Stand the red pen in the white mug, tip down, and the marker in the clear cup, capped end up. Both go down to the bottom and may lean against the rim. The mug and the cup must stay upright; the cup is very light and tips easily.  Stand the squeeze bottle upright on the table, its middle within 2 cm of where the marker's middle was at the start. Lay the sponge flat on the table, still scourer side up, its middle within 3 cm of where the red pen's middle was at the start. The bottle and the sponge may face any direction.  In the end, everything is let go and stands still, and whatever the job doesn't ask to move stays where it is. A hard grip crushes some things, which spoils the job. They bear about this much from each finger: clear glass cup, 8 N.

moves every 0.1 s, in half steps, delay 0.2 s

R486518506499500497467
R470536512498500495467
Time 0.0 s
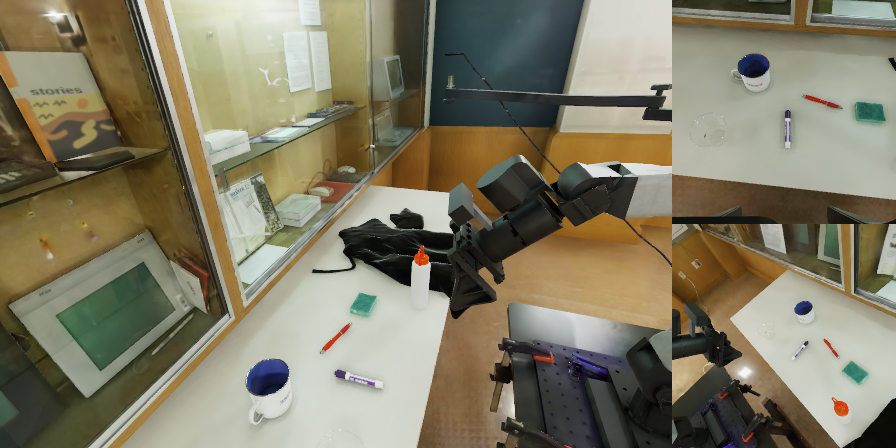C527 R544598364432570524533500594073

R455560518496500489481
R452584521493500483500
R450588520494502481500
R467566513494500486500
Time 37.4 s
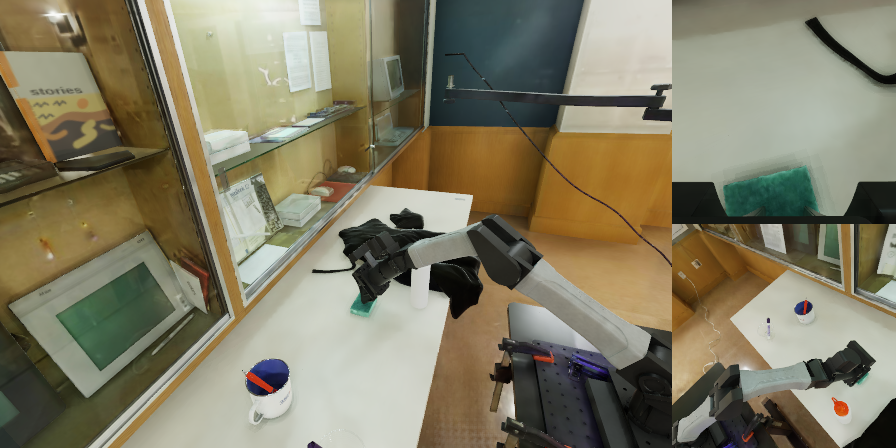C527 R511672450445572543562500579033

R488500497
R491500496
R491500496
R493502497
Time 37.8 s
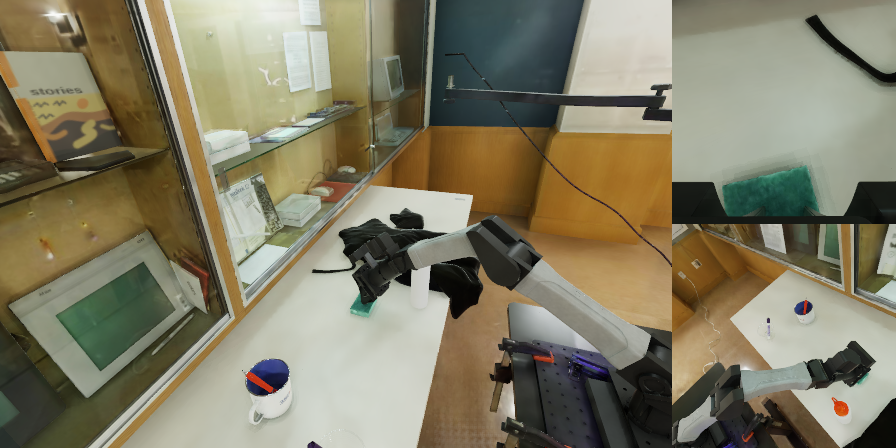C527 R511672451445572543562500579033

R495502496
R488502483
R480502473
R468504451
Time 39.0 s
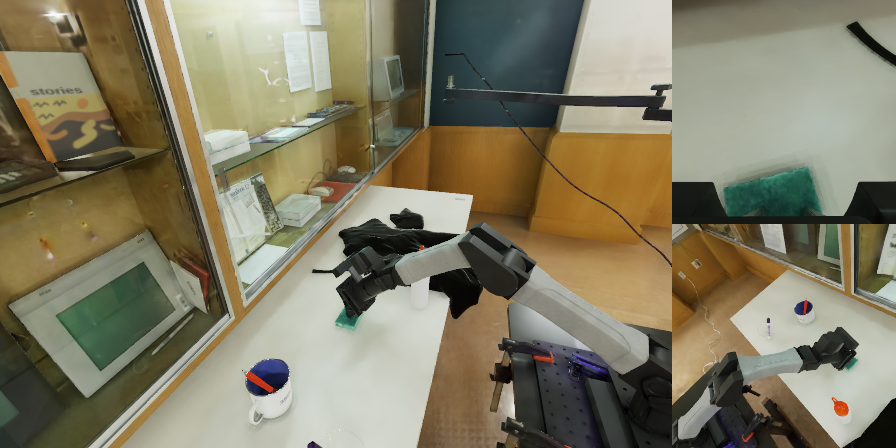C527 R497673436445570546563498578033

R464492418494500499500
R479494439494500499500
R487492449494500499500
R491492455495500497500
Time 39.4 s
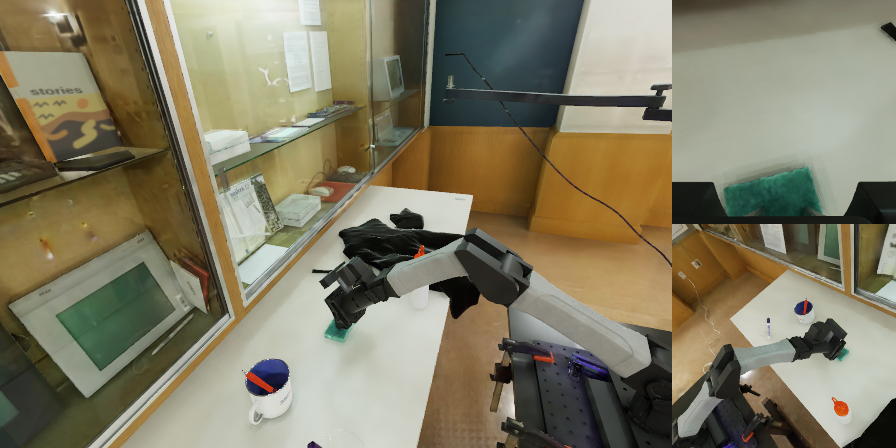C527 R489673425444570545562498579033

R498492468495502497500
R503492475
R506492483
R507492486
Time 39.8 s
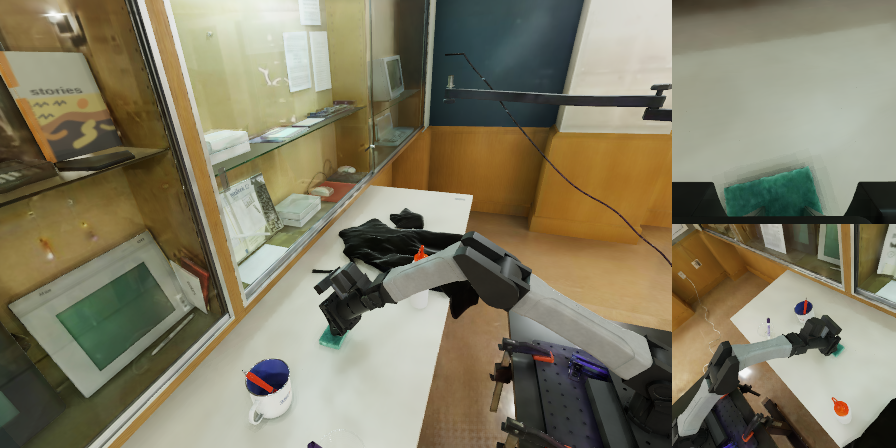C527 R487673421444570545562499578033

R507492486
R507492486
R503480488
R502472492499498502500
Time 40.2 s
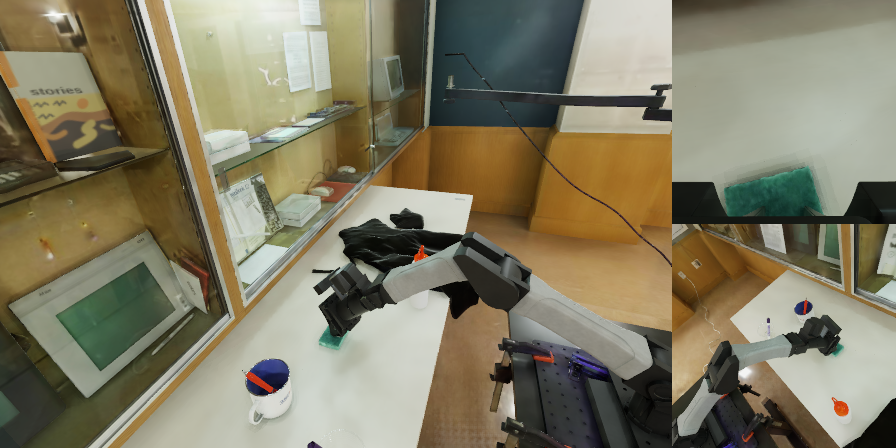C527 R487673421445570545563499578033

R491450500503498508500
R485428508506498512500
R481430511506498512500
R482436509506498512500
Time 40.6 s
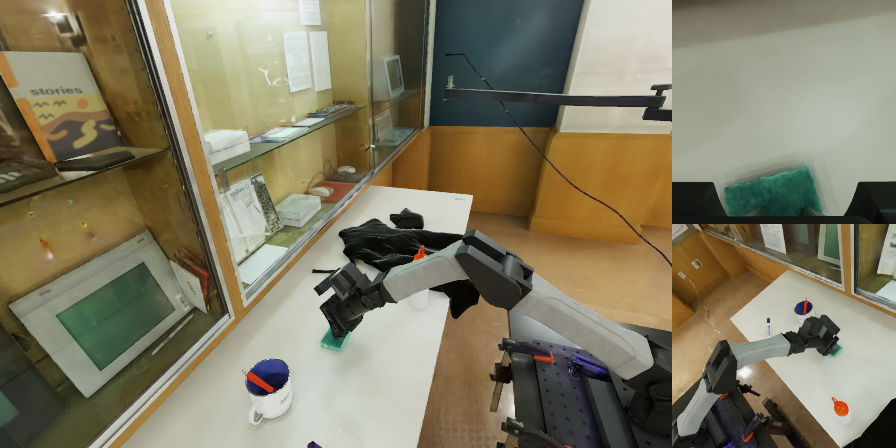C527 R488672419446572544562499578033

R485448508506498510500
R488456507505500509500
R488460507505498509500
R489458508505498509500
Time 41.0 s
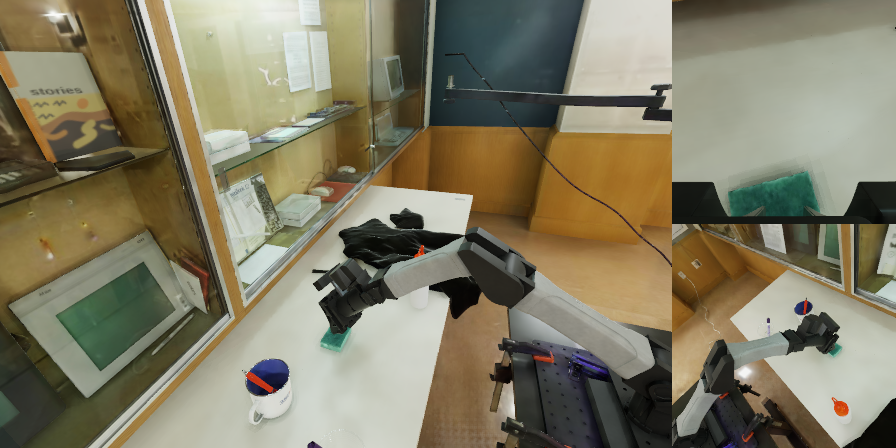C527 R487669420445571544562499578033

R489462508505498509500
R492472507504500506500
R496488505
hold
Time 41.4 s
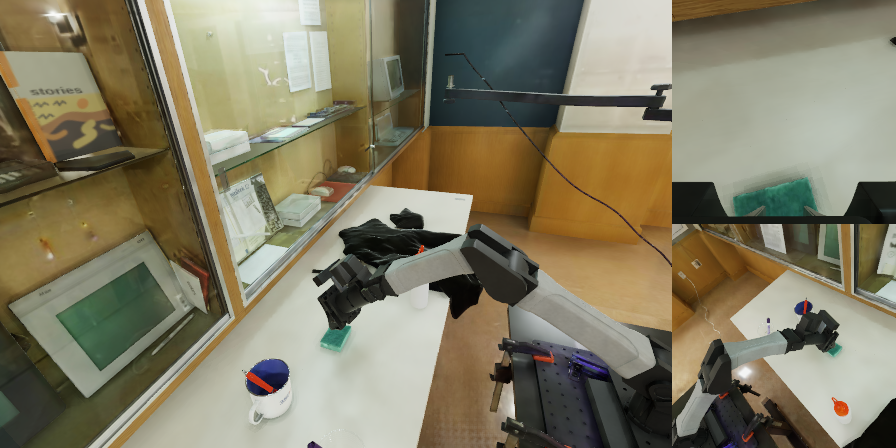C527 R486664420442568546562500578033

R502508501
R502508501
R502508501
R501508498
R501508498
R500508500
R502508501
R500508500
R500506500
R496486500501500503500
R490464502504500506500
R521444499507504508540
R550422498512510512540
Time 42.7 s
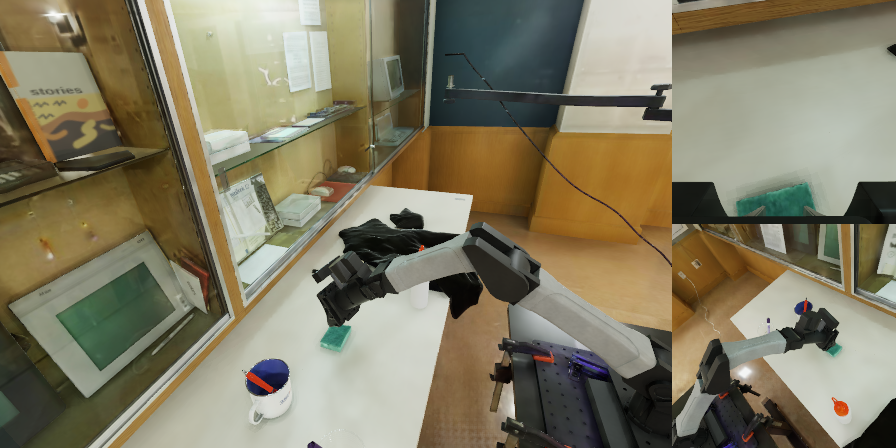C527 R486663420442567546562500578033

R575420501513514511527
R581426508514516511506
R589444519513518511500
R601470525511520505500
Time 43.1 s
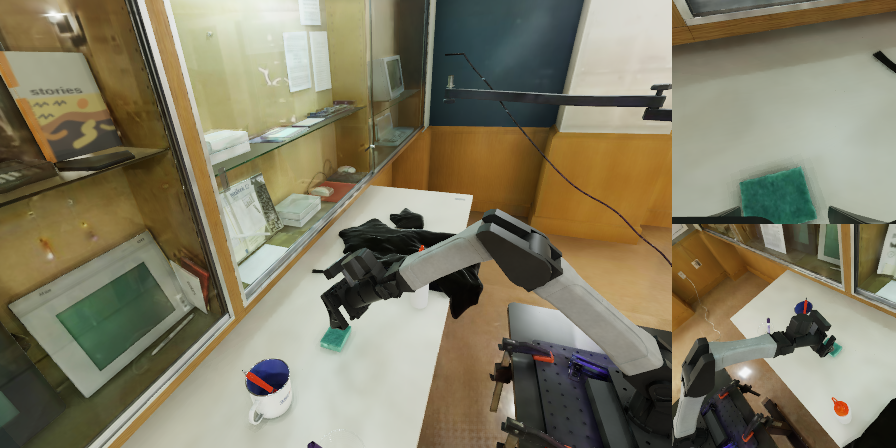C527 R493654417438560550563501578075

R606484525509520504500
R605484522509520504500
R601478520511518505500
R597474520511518505500
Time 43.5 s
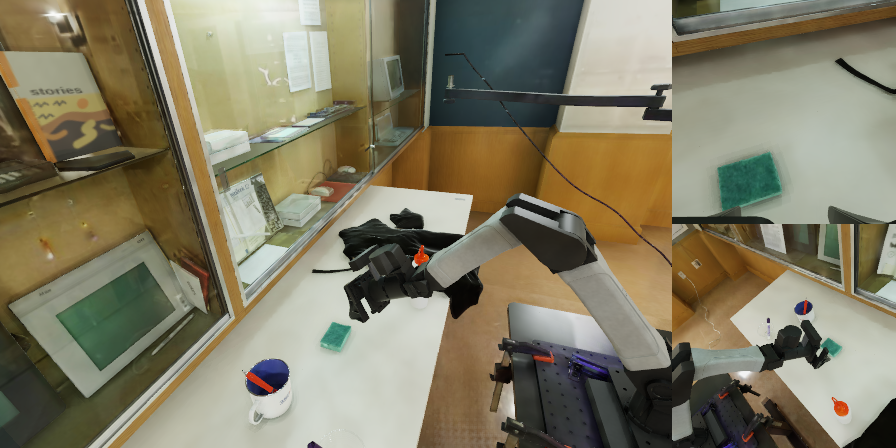C527 R508653419440556557569500572075

R596474522511518505500
R599478521512518503500
R601480520512518503500
R602482518512516503500
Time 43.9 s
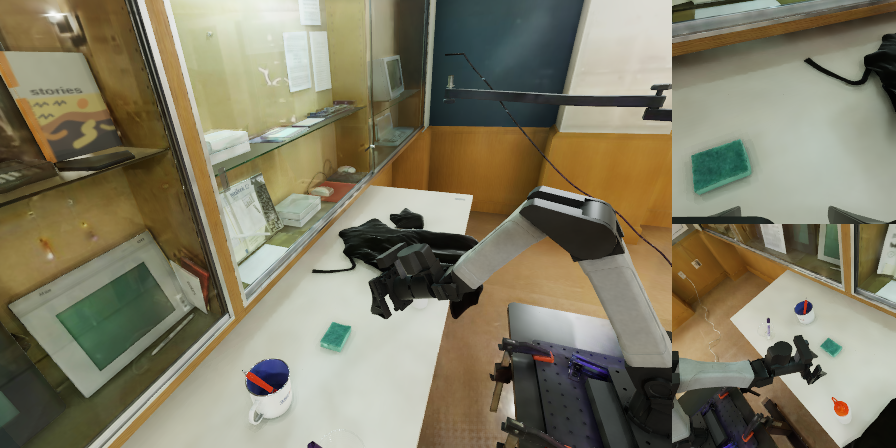C527 R523650421442550564574501567075

R600484519512516503500
R598484519512516503500
R597486516512514503500
R594488517512514503500
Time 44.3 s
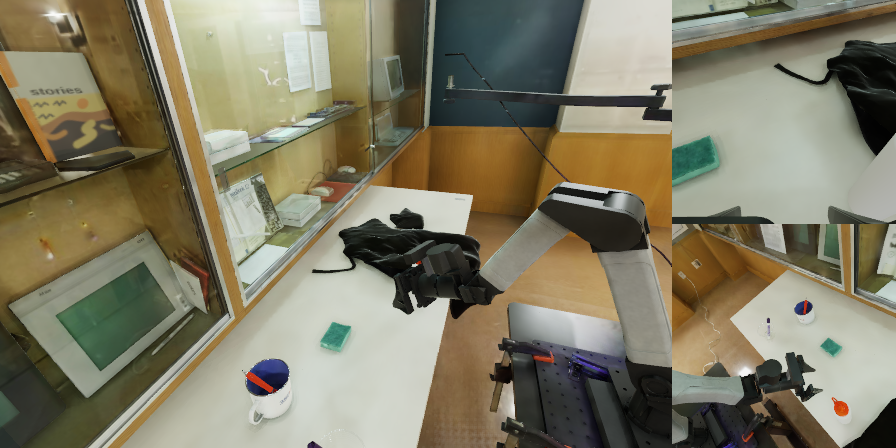C527 R538649424445544571580500561075

R585490517510512503500
R571492514508510502500
R556492512508508502500
R542490509507504503500
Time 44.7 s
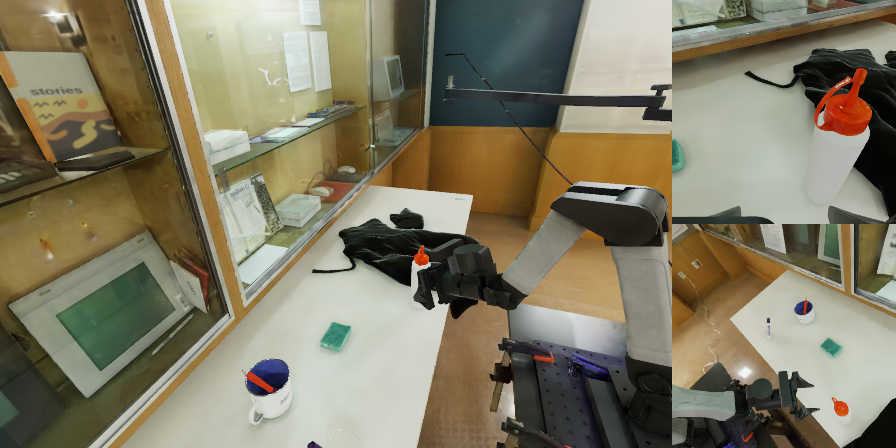C527 R552648427451539578584500554075

R531494513505504503500
R523496516505504503500
R518498518506504501500
R517508515503504499500
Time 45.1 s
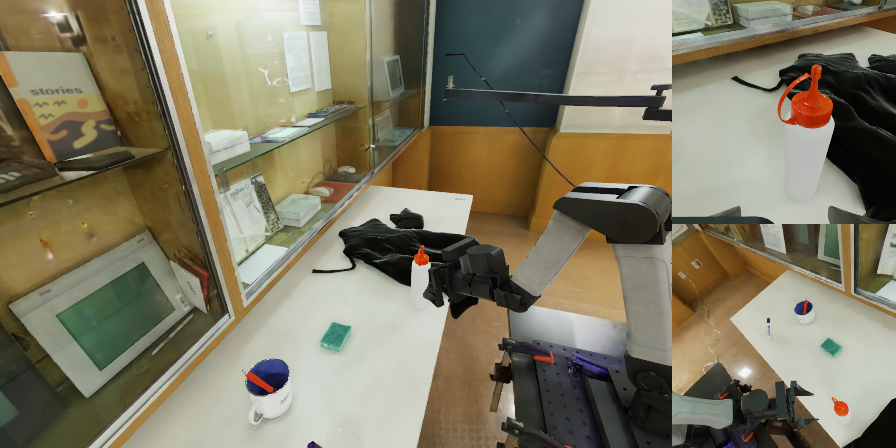C527 R557646430452534581586500551075

R518516513501506498500
R520522514499506497500
R520524514499506497500
R518522513
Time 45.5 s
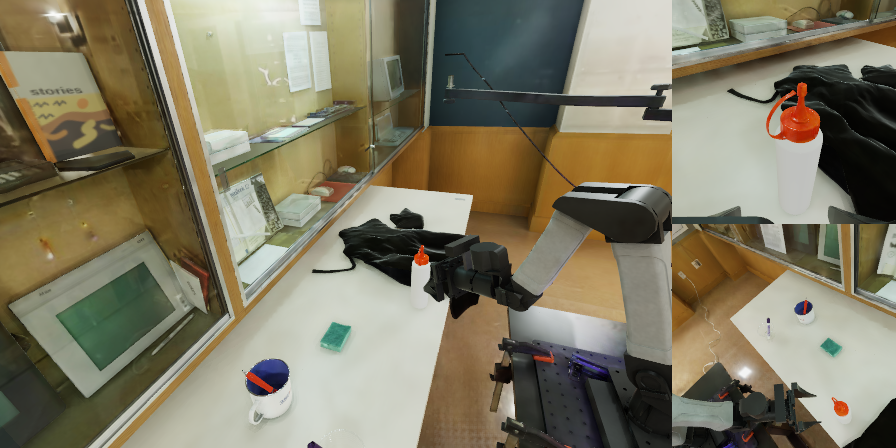C527 R558645432452531582587500550075

R514518509
R509516504
R508512506
R508514506
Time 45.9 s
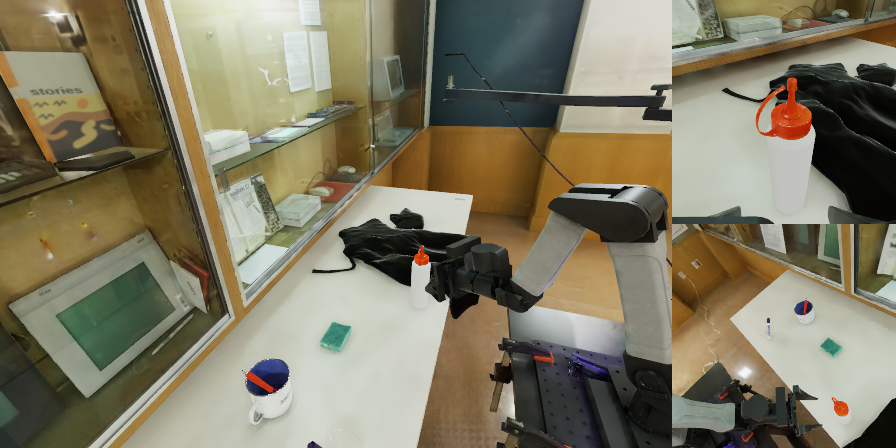C527 R559646433454531583587500549075

R507514503
R506510505
R503504504
R503500504
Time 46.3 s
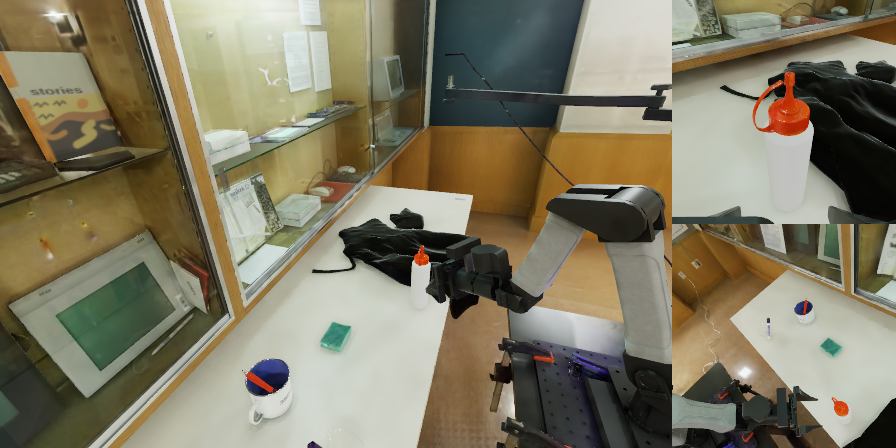C527 R560648433454532583588500548075

hold
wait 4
R490504522
R481512540
R469518558
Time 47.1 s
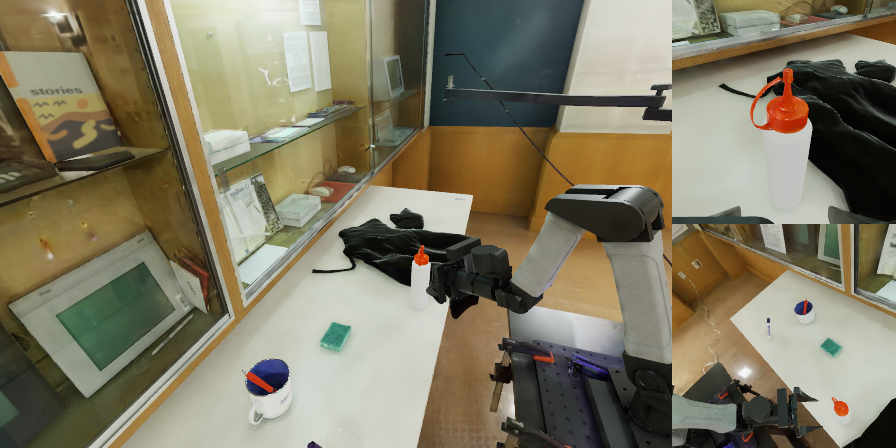C527 R560648434455532583588500548075

R467522564
R467524559
R469524554
R473520542
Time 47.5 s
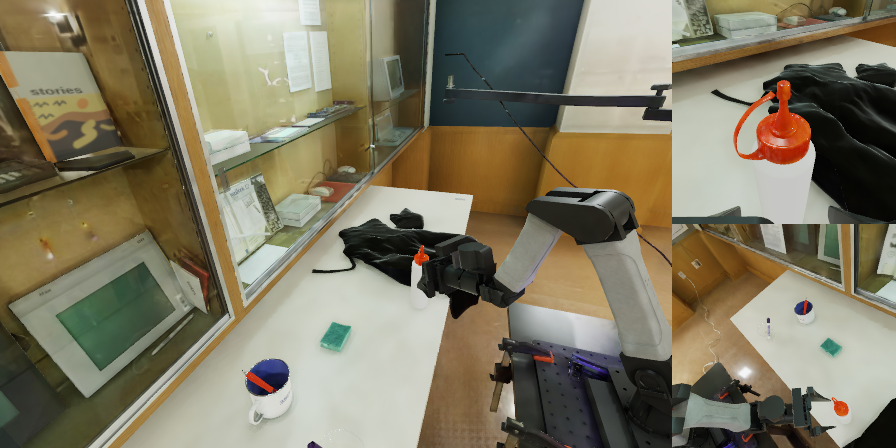C527 R555651445456531584588499547075

R476518531
R486512515
R491508505
R496506498
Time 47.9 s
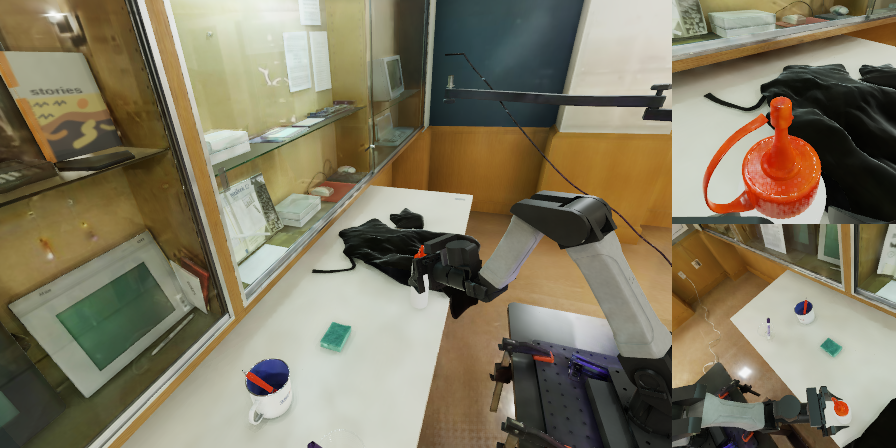C527 R551654451456530584588499547075

R496506498
R496506498
R495506497
R496504498498498499467
R496504498500498500467
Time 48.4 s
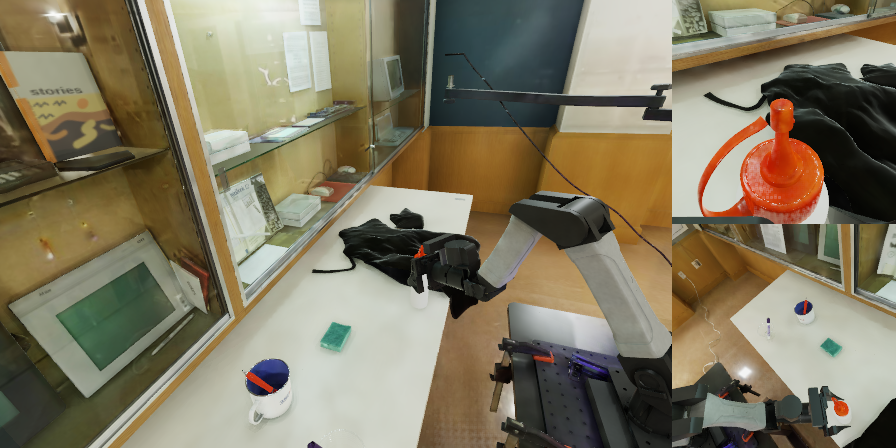C527 R551654452455531584588500547075

R498502499500500500482
R499504497500500500493
R499504497500500500493
R501504498500500500493
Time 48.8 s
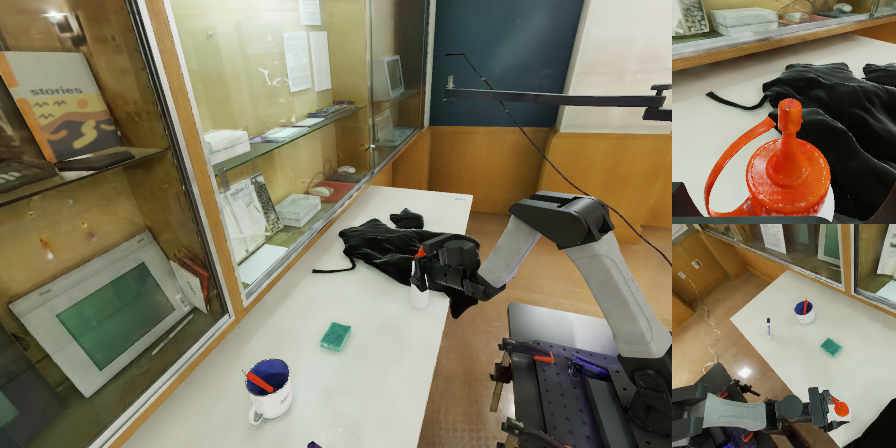C527 R551654451455531584588500548050

R496482503504500502490
R495460506506500505490
R476448486505500504490
R459436465505500504490
R450428456505502504490
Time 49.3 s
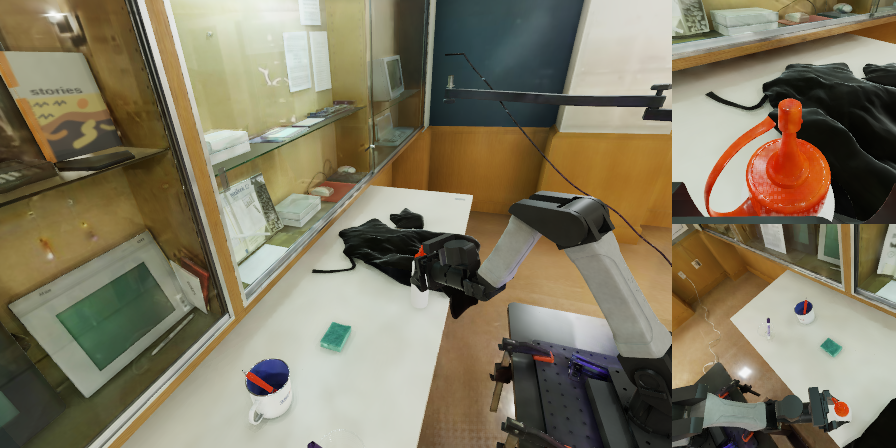C527 R551654451455532583588500548049

R443430443508502506490
R450442438505506507490
R460458432504508506490
R482466451502510505490
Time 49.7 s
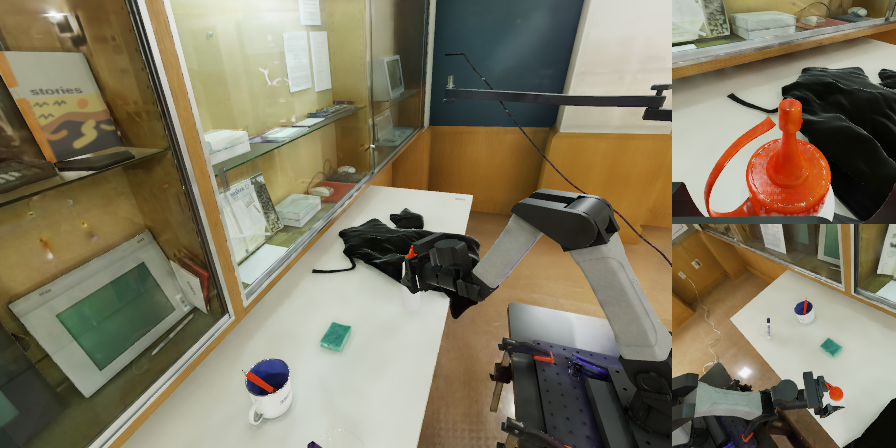C527 R540649443451531582586499551049

R482468451502510505490
R475466446502510505490
R469466436502510505490
R474466448504508506490
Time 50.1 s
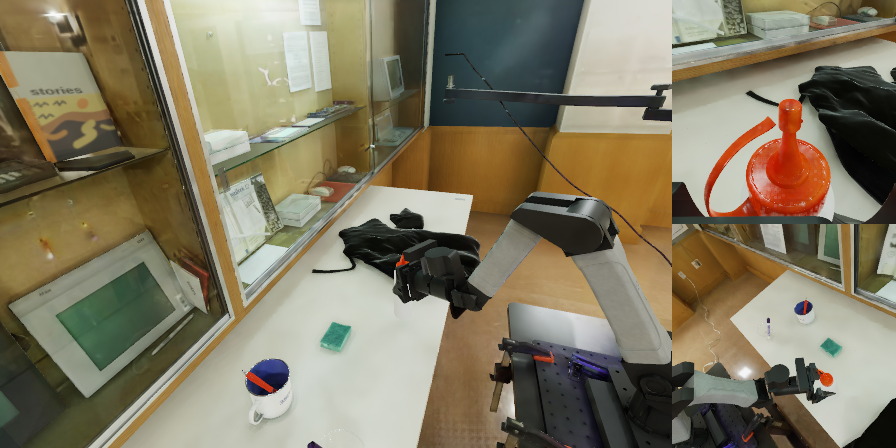C527 R534650435452532582586498551049

R476466448504508506490
R477466447504510506490
R472468438502512505490
R478468449501510507490
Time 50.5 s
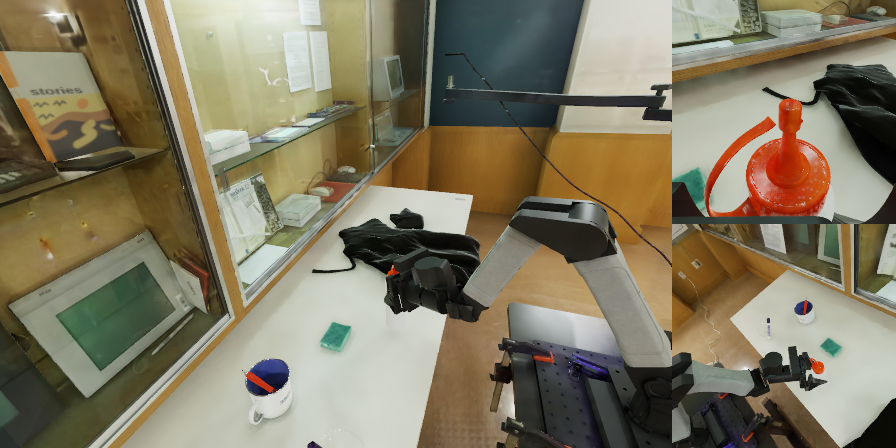C527 R527650425452532582586498551049

R474464452502510510490
R470460452504510511490
R463460444505510509490
R466458457504508511490
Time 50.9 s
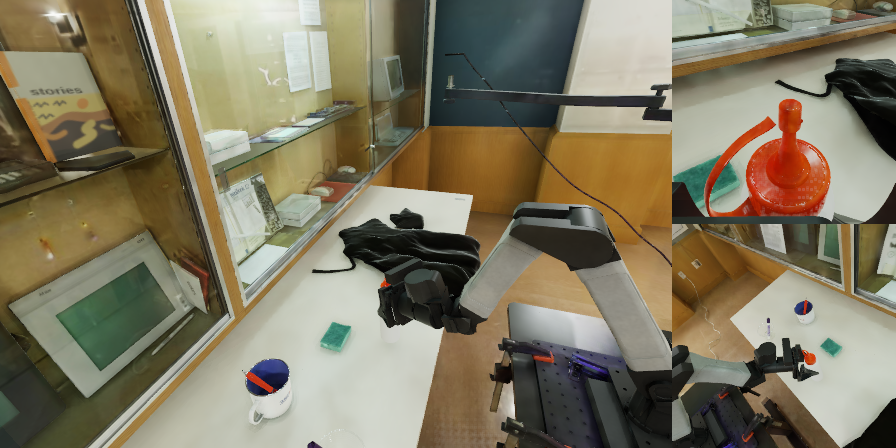C527 R521652415453534581586497551049

R460456458505508513490
R458460458503510512490
R454464449504512511490
R463470457504508511490
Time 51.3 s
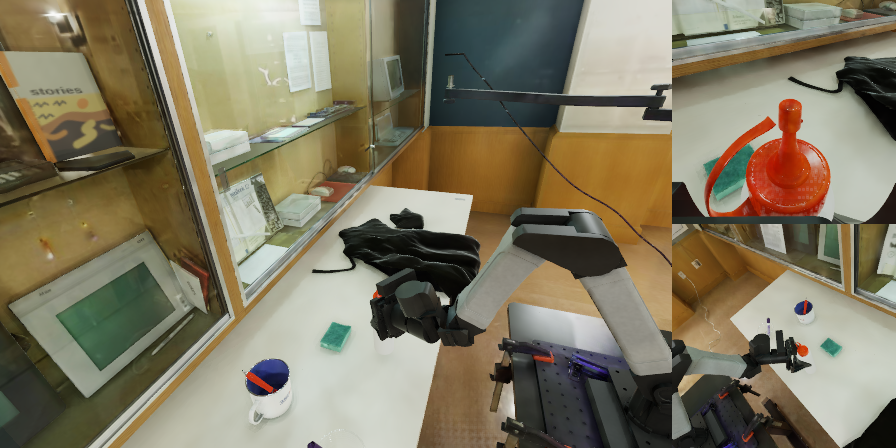C527 R515651406453534581586497551049

R464478456502508510490
R470490457500510504490
R469490458500512504490
R467486457501508507490
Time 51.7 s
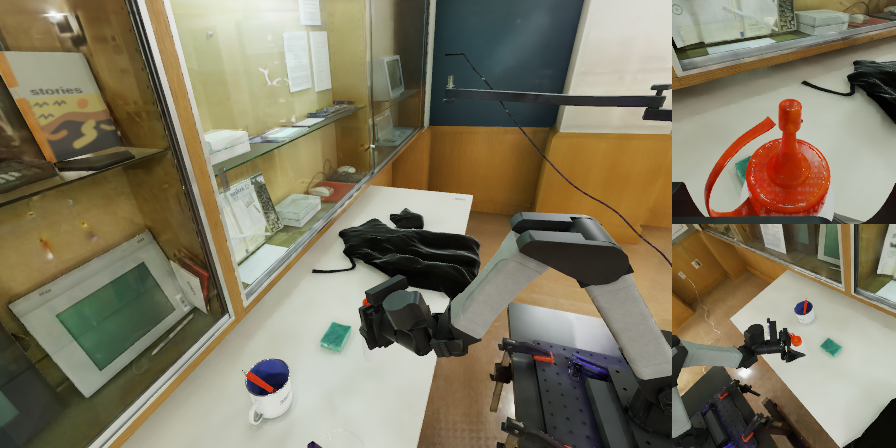C527 R508649398453533581586497551049

R476482471503508508490
R485484481503508508490
R488488483502508505490
R488490483500508504490
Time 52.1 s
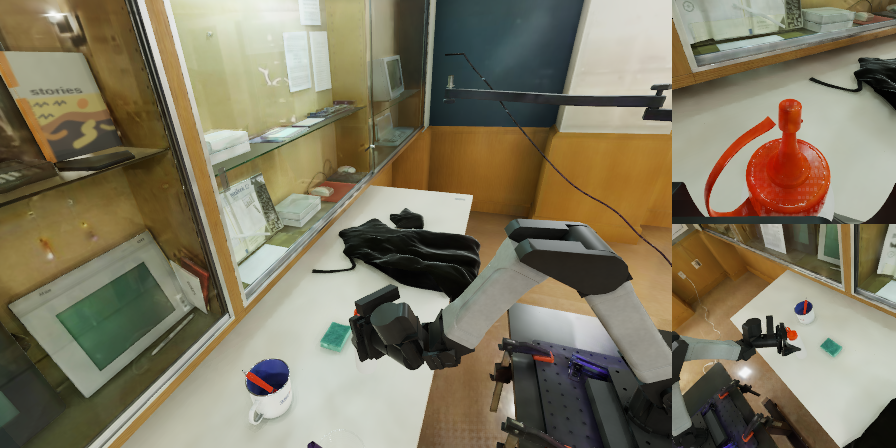C527 R503649392453533582586498551049

R485488480500506504490
R486484482501506507490
R486484484501506507490
R487488485502506505490
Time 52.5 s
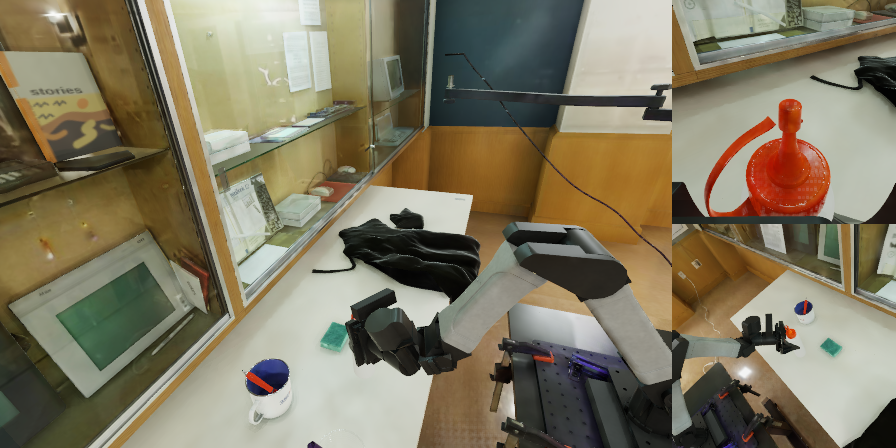C527 R501649389453533582587498550049

R489488486502506505490
R494488488502504505490
R496488494502504505490
R497486496500504504490
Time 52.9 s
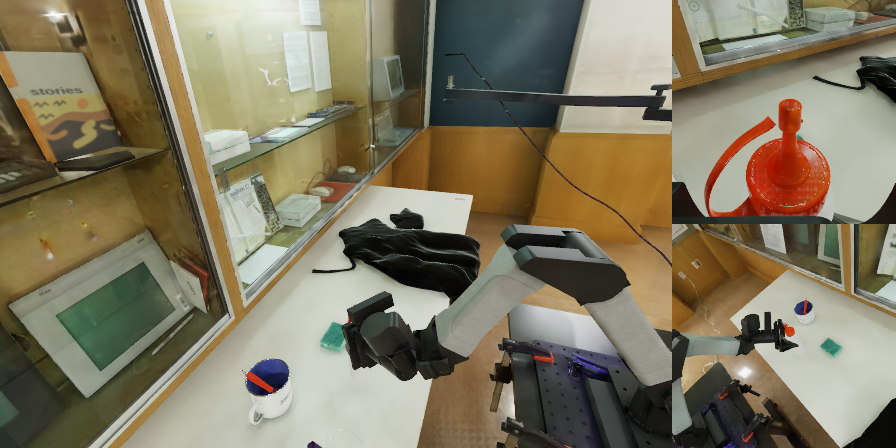C527 R500649387454533582587498550049

R499488497500506504490
R497486496502504505490
R496484498502504505490
R496486498502504505490
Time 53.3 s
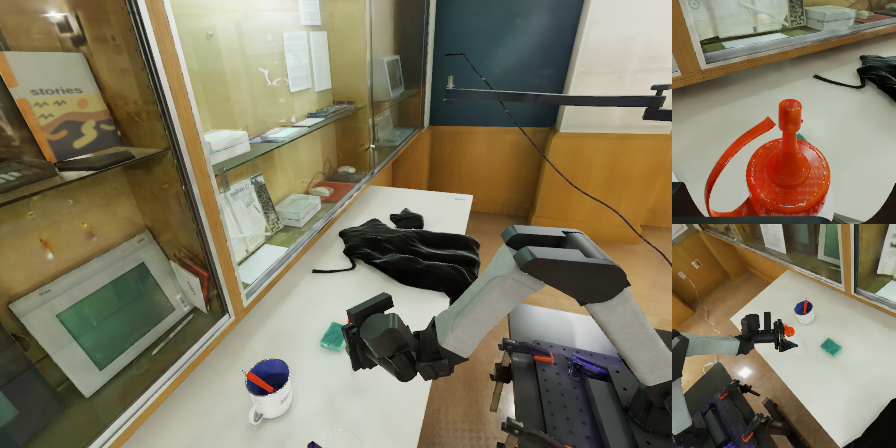C527 R500649387454533582587498549049

R496486498502502505490
R496490498
R498492499
R500494500
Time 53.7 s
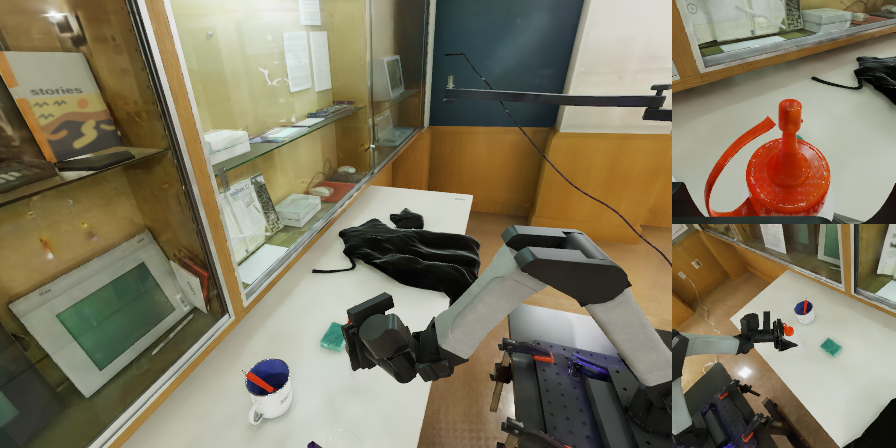C527 R500648386455532583588499548049

R500494500
R500496500
hold
hold
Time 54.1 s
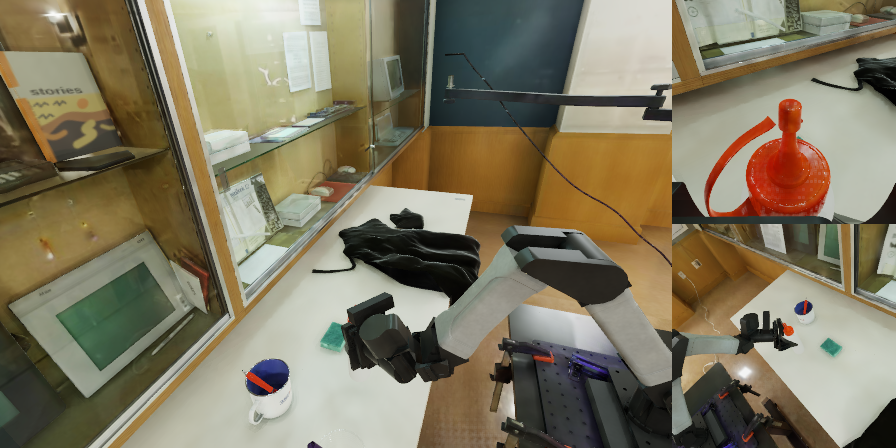C527 R499648387455531583588499548049

hold
R503512499
R503528499
R508540497
R514558498497500492490
R518566495497500488490
R518564495497500488490
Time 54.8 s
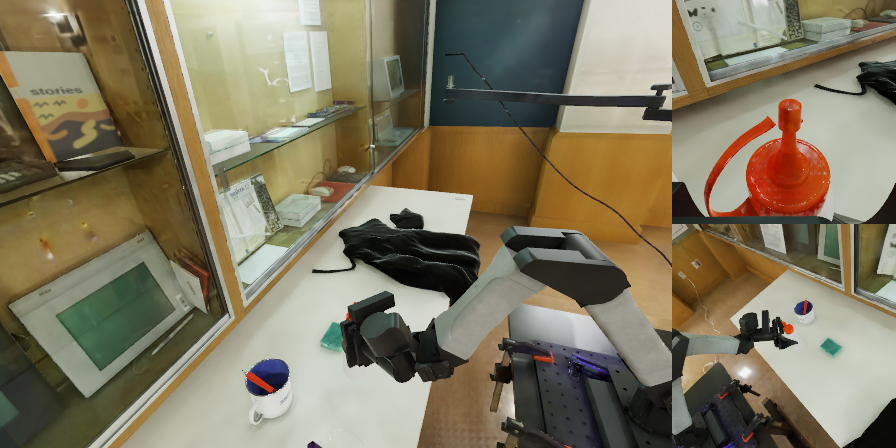C527 R497647387453528584588503548049

R517552497498500490490
R515542496497500492490
R515538496497500492490
R517538497498500490490
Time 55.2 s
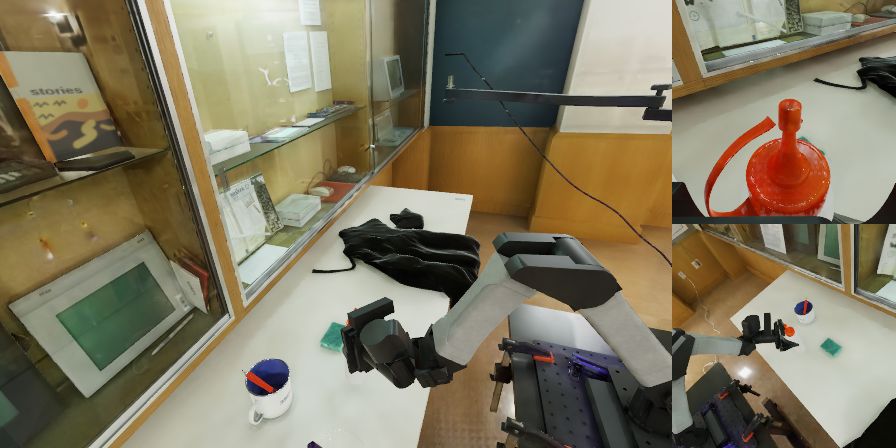C527 R498651387454529584588503548049

R517538497498500490490
R517538497498500490490
R515534496497500492490
R512524497499500493490
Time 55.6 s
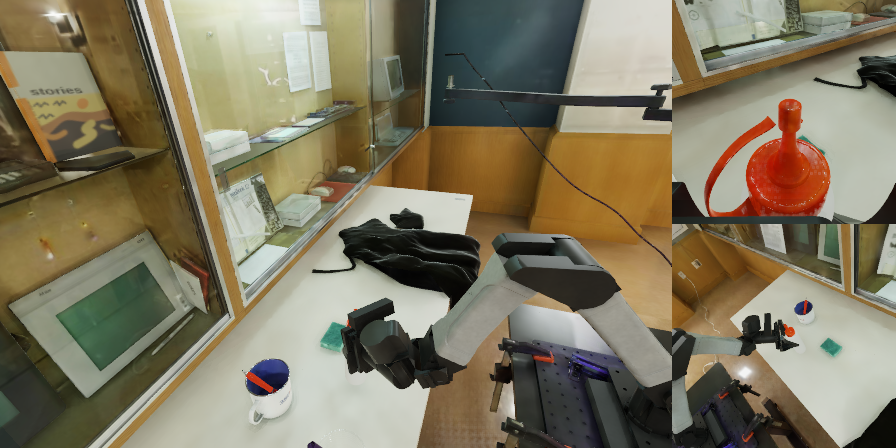C527 R498652387454530584588502548049

R507512499499500497526
R505508498499500497526
R503508499499500497518
hold
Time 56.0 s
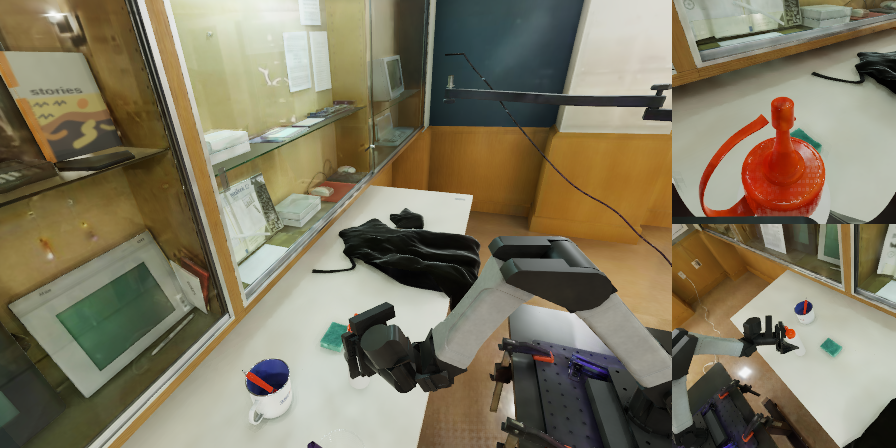C527 R500655386455531584588500547076

hold
hold
hold
hold
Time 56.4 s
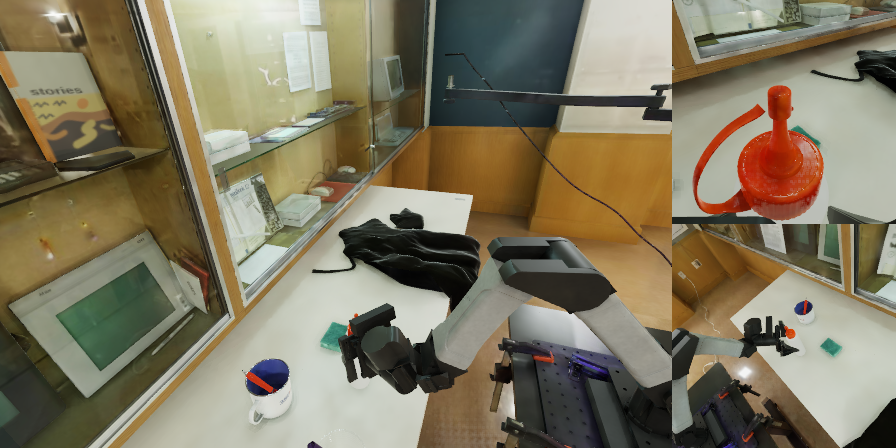C527 R500655386455532584588500547074

R506492483
R514486467
R528472447
R534448439
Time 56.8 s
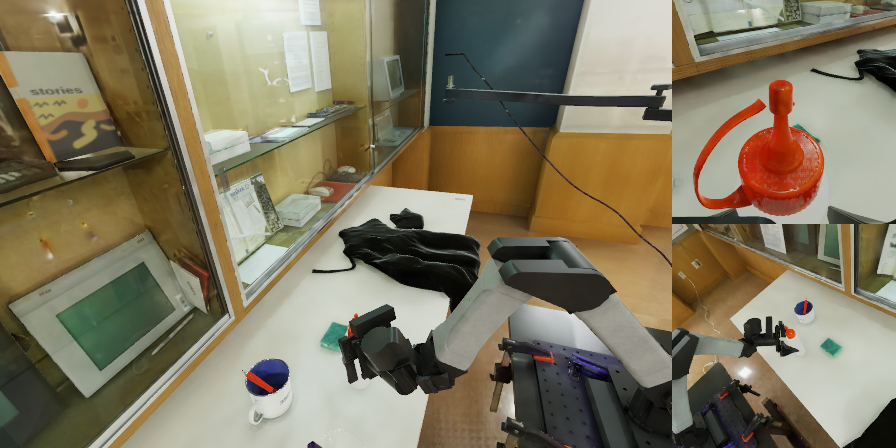C527 R501657384455533583588498548074

R529400441503502512500
R522366446502504519500
R516362457502506519500
R514376467502508519500
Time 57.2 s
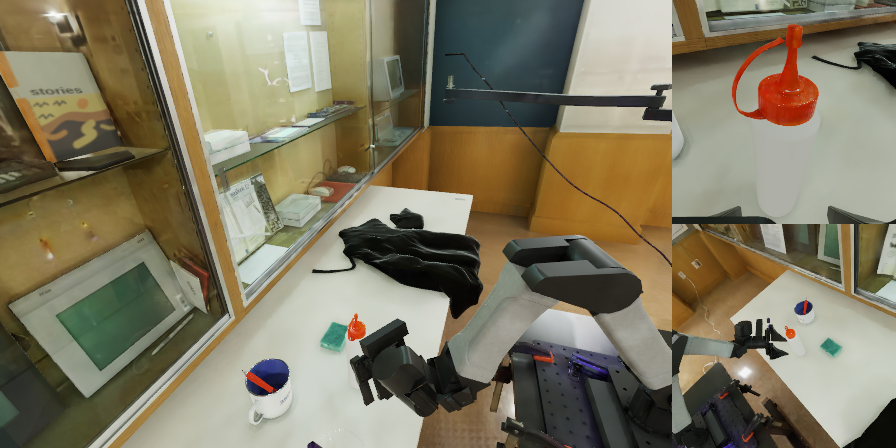C527 R508653372455536582586493551074

R508416484503506517500
R504444497502506514500
R503462504501504512500
R502466505502504510500
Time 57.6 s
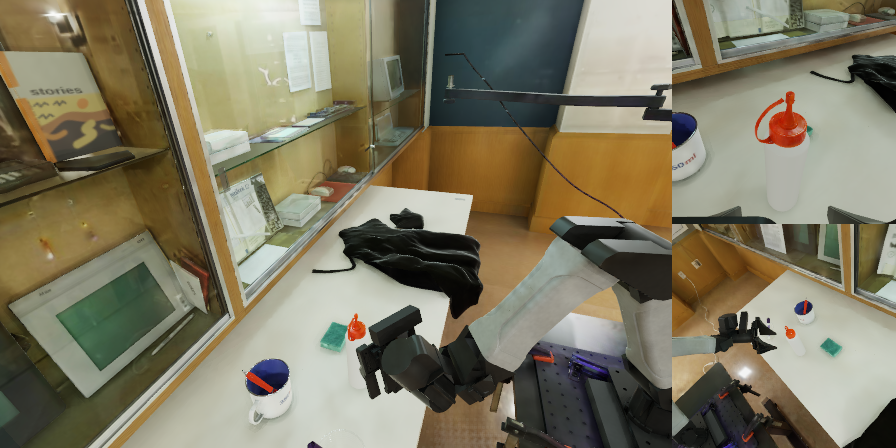C527 R509641368455534582587496549074

R503466504502504510500
R503466504500504509500
R501470503500502509500
R499478502501502507500
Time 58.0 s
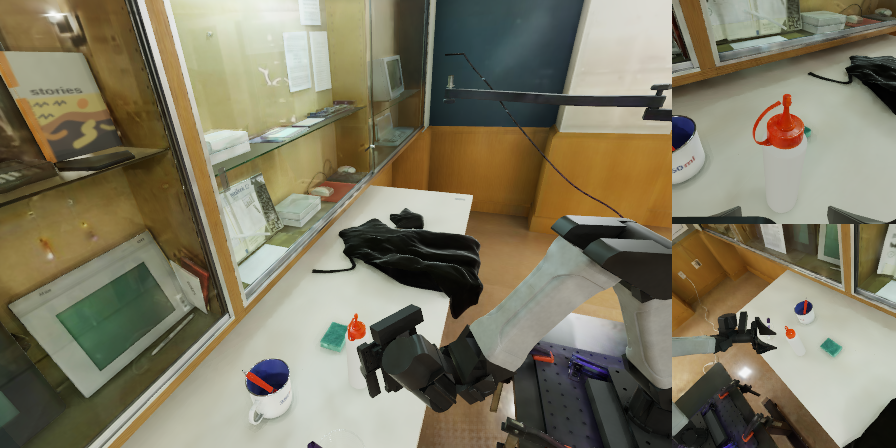C527 R510640368455533583588497548074

R501492503
hold
hold
hold
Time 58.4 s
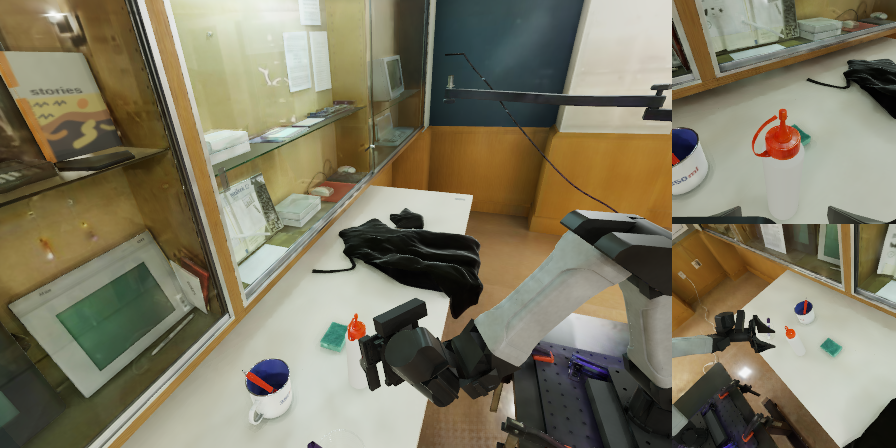C527 R510637368455532584588500547074

hold
hold
hold
hold
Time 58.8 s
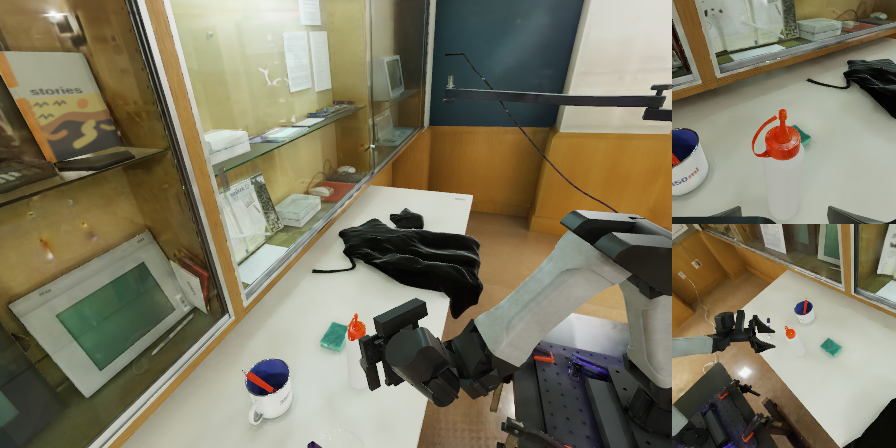C527 R510637368455531584588500547074

hold
hold
hold
hold
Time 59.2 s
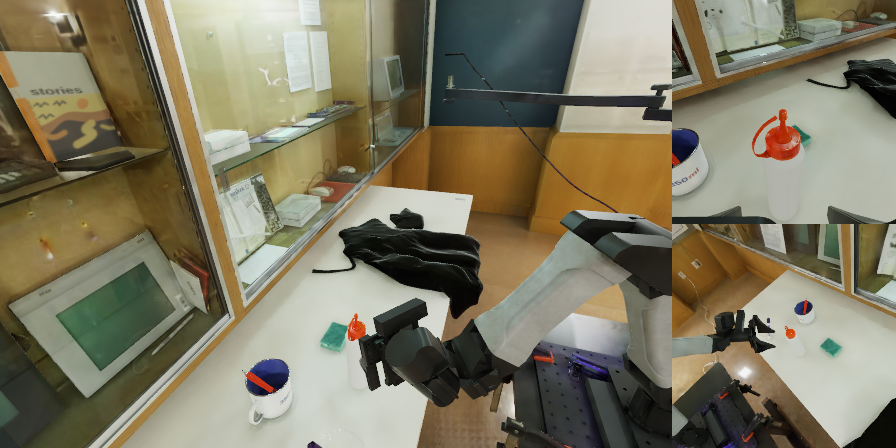C527 R510637368455531584588500547074

hold
hold
hold
hold
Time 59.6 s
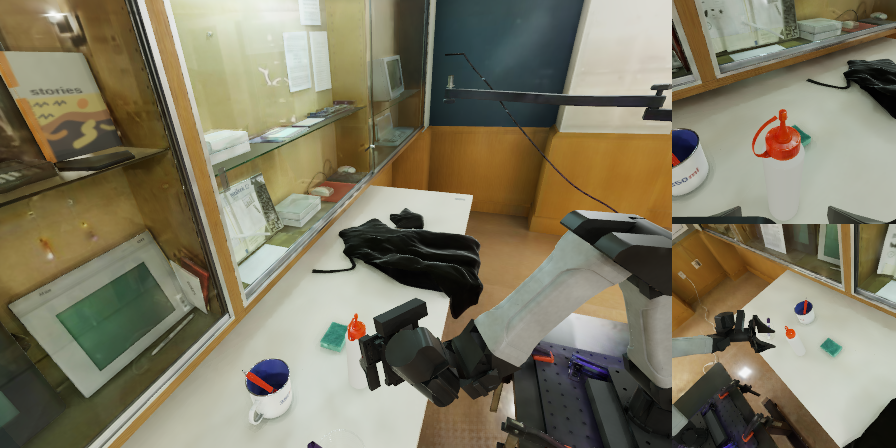C527 R510637368455531584588500547074

hold
hold
hold
hold
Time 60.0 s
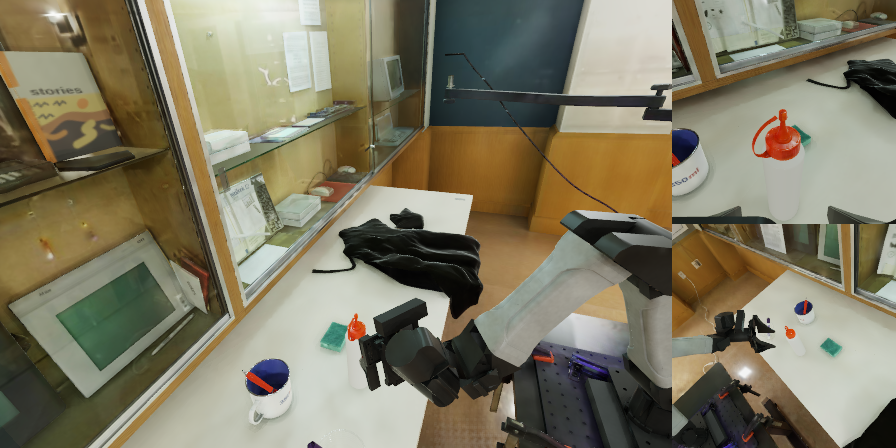C527 R510637368455531584588500547074

done
